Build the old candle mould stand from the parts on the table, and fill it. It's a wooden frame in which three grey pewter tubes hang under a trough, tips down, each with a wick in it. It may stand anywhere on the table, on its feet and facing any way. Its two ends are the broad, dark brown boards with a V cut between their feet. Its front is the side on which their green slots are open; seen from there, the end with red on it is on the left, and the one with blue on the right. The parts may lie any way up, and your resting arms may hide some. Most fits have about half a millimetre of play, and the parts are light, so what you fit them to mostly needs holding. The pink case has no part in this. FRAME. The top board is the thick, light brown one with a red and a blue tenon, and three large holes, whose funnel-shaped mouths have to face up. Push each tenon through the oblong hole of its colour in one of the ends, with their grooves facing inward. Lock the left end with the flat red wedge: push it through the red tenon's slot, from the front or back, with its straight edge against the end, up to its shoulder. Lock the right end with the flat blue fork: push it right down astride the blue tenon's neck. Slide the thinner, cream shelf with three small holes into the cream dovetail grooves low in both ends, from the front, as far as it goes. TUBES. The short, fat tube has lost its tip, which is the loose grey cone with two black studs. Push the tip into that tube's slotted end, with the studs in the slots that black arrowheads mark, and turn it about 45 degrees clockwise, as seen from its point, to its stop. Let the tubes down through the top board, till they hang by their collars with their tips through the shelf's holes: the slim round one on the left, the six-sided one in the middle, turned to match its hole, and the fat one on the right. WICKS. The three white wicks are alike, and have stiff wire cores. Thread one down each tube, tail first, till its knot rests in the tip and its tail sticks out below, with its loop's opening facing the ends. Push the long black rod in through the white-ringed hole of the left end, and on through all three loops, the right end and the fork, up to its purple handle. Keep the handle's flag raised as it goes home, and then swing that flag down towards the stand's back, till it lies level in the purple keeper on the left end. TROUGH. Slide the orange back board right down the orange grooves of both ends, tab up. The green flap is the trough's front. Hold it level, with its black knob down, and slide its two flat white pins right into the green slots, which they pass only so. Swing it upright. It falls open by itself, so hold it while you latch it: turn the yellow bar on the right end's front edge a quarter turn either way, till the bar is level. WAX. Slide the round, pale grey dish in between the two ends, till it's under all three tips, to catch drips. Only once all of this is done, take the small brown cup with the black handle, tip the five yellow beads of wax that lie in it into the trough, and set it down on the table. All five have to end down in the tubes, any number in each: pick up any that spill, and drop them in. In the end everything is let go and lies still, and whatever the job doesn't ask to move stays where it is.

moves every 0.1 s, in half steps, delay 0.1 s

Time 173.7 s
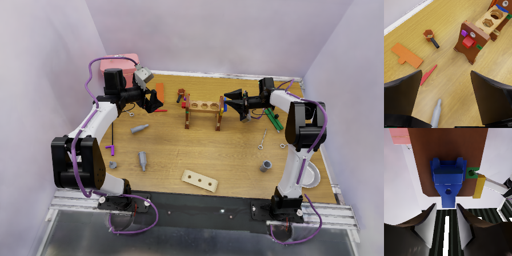C557 R535669394403522508492500400037 L461662393570539559564500423087

R518422495499500492500
R502428496498500476500
R485450493495500462500
R475484488490500449500
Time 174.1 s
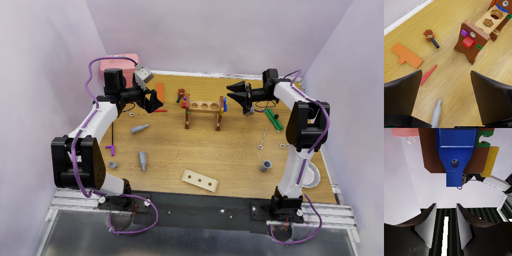C557 R536658396404525509491502400037 L461662393570539559564500423087

R473508486488500441500
R472522480485500437463
R478532480487502437463
R491552481486502447476
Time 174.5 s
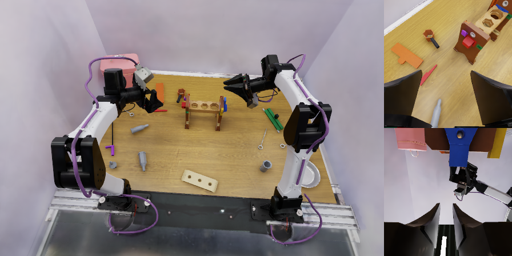C557 R532652397412546510492505400012 L461662393570539559564500423087

R501564484485502459500
R507562489486502469500
R508556493490502477500
R504552494493500480500
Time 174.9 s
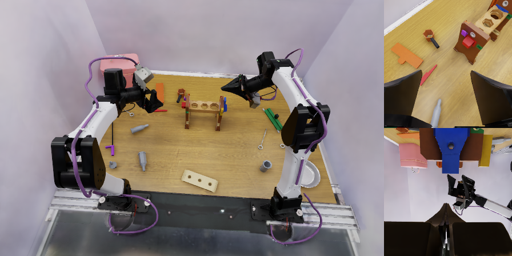C557 R531656395421561509491504400000 L461662393570539559564500423087

R499552492493500482500
R499554490491500483500
R499548490491500487500
R499536492493500488500
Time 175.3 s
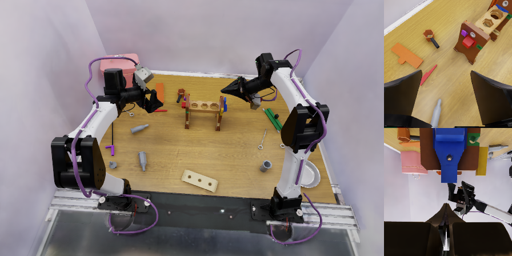C557 R531659395424565508491503400000 L461662393570539559564500423087

R500530494495500490500
R500528494495500492500
R500526494495498492500
R500526494495498492500
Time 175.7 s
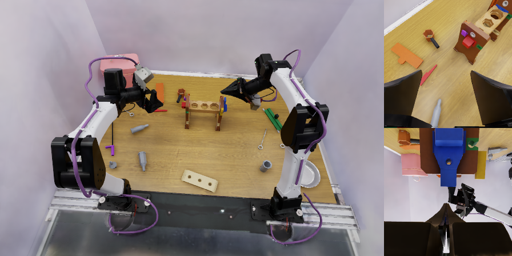C557 R531660394425566508491502400000 L461662393570539559564500423087

R500520494496498494500
R500518494496498494500
R500516496
R502512496
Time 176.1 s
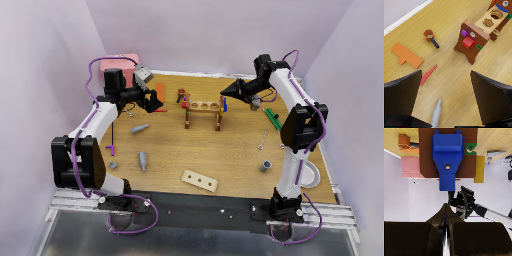C557 R531662394427568508491502400000 L461662393570539559564500423087

R500508498
R500508498
R500506500
R500506500
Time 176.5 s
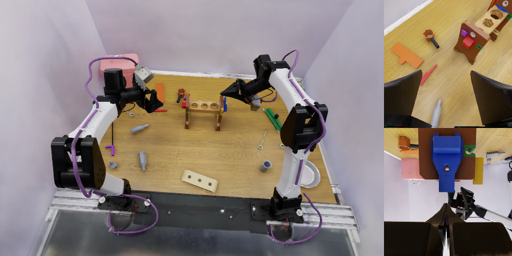C557 R531662394427568507492502400000 L461662393570539559564500423087

R500504502
hold
R500496502
R500494502
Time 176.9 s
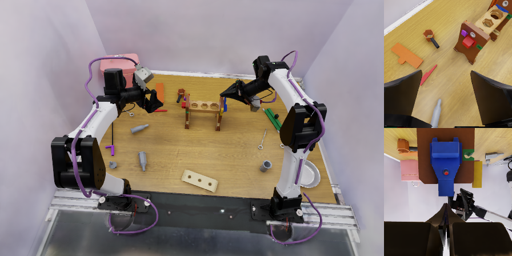C557 R531664394428569506492500400000 L461662393570539559564500423087

R500494502
R500494502
R500494502
R500494502
R500494502
R500494502
R500494502
R500496500
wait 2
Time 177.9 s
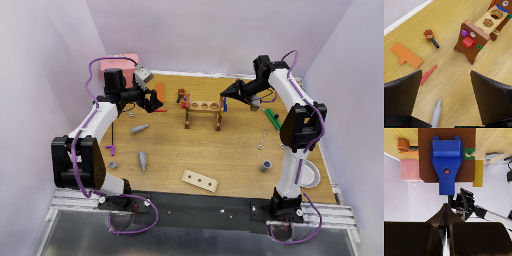C557 R531663394427569506492501400000 L461662393570539559564500423087

hold
R502504500
R504508500500502502500
R504512500
R504518498
R502516498
R502512500
R502510500
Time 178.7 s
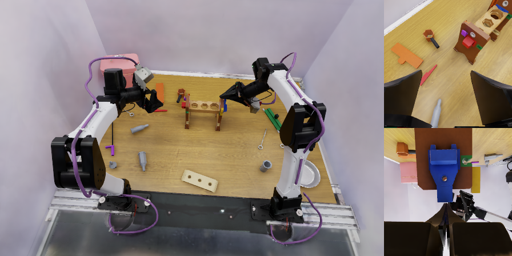C557 R531666393428569505492499400000 L461662393570539559564500423087

R502508500
R500506500
R502508498
R502512498
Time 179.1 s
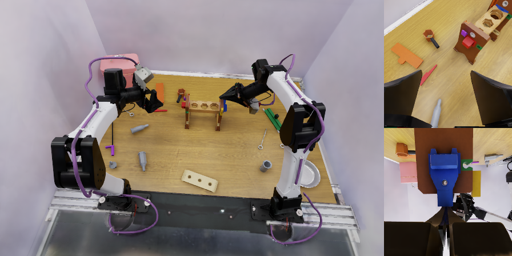C557 R531667393427568505492499400000 L461662393570539559564500423087

R504514498
R510534497495502490500
R516552495491504485500
R521570492486506479500
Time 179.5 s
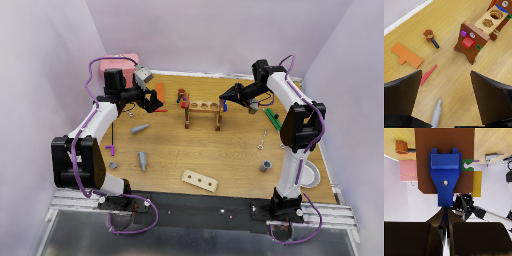C557 R530667393426567506493500400000 L461662393570539559564500423087

R527586490482506473500
R531600488478506470500
R535614485475506466500
R535614485475506466500
R535614485475506466500
R535612485475506466500
R533612486475506466500
R525582492482506475500
R516550497491504485500
R512530499495504492500
R506510500500502498500
R506510500
R506514498
R506514498
R508514497
R508514499
R508514499
R506514498
R504514498
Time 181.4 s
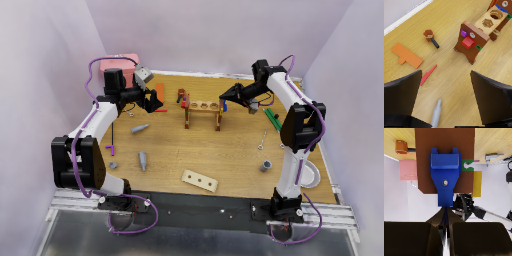C557 R530667393426567506493501400000 L461662393570539559564500423087

R504514498
R504512498
R504512498
R504512498
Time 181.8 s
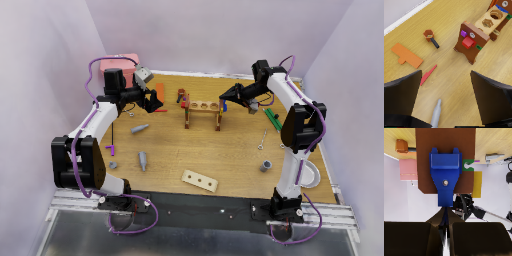C557 R530667393425566507493502400000 L461662393570539559564500423087

R504504498 L492510507498504506460
R504496498 L485520513495510514460
R504484498 L474536522492518523461
R504474498 L462546527490524529488
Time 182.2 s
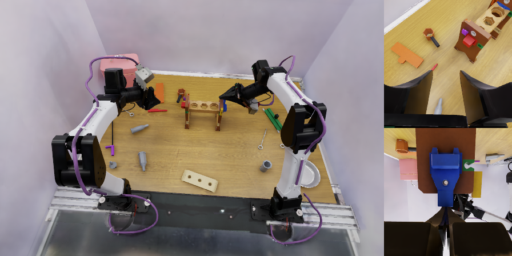C557 R530667393425566507493502400000 L460664395570542558563501422047

R506468498504498494500 L456556523486530531492
R506462498512494495500 L455564517484536533500
R508462499525484492500 L455564513483540535500
R512464497537478489500 L456568507481542536500
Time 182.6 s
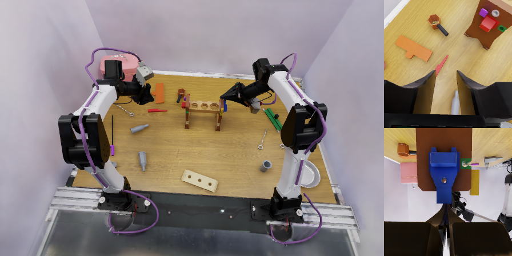C557 R532666393429570506493502400000 L453671402568555548554506416037

R516464499547472486500 L454568501481542536500
R520468499551470486500 L450570500479540538500
R522464498555468484500 L446570498479538540500
R526460500559468484500 L442570498477538540500
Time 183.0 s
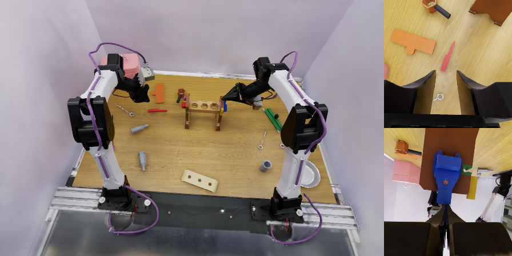C557 R534667392433574508506516401000 L447679408565569532537508407037

R528462500561468481500 L444570496477538540500
R526464500561466481500 L444570496475540540500
R524466502559466484500 L465582487476534534500
R525468506557468484500 L488590479478528526500
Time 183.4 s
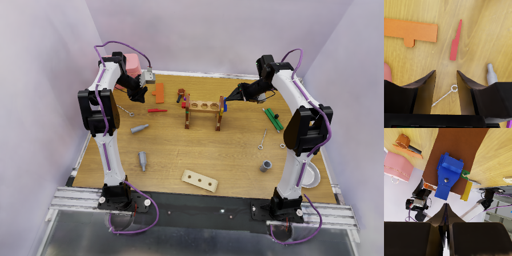C557 R537666391438577515522535409000 L440689414555581518519508402037

R521470509549474488500 L504578470479520518500
R521470509549474486500 L506550473485514511500
R521468509553472486500 L508532475488510507500
R523466508559468484530 L504520476490508505500
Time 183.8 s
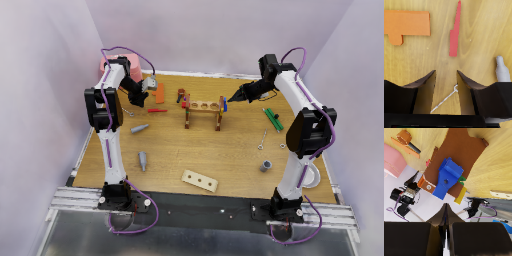C557 R540667390442579520536547420000 L438698414549586510512505401037

R525466510563468483530 L502516476490506503500
R525464512565466483525 L502514478490506503500
R525464516565466483500 L505514480490504501500
R523464518565466481500 L505512480490504501500
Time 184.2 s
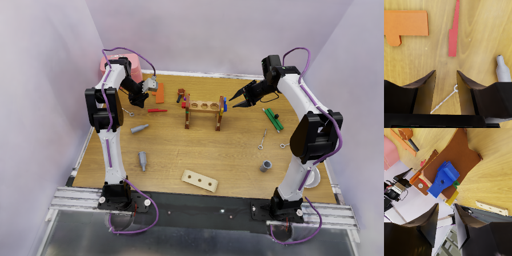C557 R544667389445579528551558437029 L438698414548587509510505401037

R524464520567466481500 L505512482492502501500
R523464518567466481500 L505510486492502501500
R526462520567464481500 L503508490
R526460522567464481500
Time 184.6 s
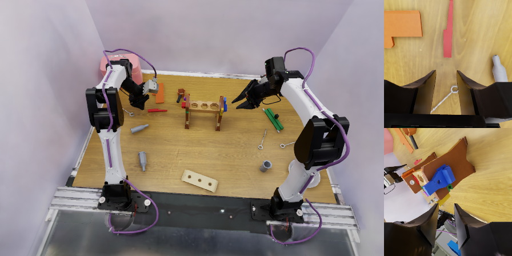C557 R547668388447577536565564459029 L439700411548587505509501400037

R524460524569464481500 L498496502
R524462522567464481500 L498494504
R522460520569464481500 L498494506
R522456522569464481500 L498494506
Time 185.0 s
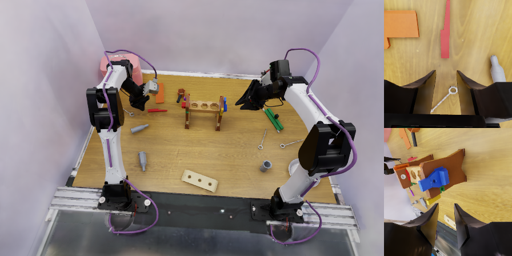C557 R551668388447573544575564483029 L439701410548588504508500400037

R520454523569464483500 L498494506
R518452523569462483500 L498494506
R516452523569462483500 L498494506
R514452521569460483500 L498496504
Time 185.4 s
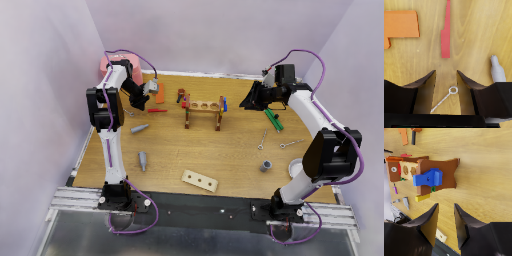C557 R554668388448568551581558505029 L439700411548588504508500400037

R514450521569460483500
R514448521571458485500
R512448521571458483500
R511448519571458483500
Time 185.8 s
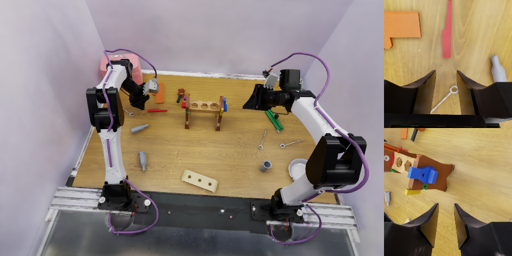C557 R559669388445561558583545531029 L439700411548588505508501400037

R509446519569458483500
R503446518557466488500
R503444518557468488500
R501446514559466488500
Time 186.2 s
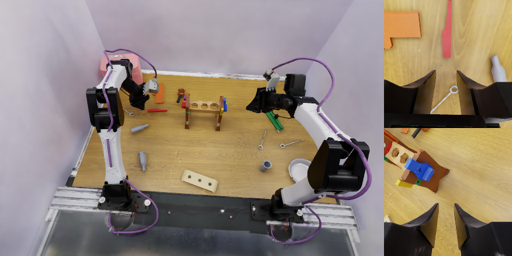C557 R561669388442554561581532549029 L439700411548588505508501400037

R501450512551470490500
R503448512555470488500
R505446512557468486500
R501448510551472488500
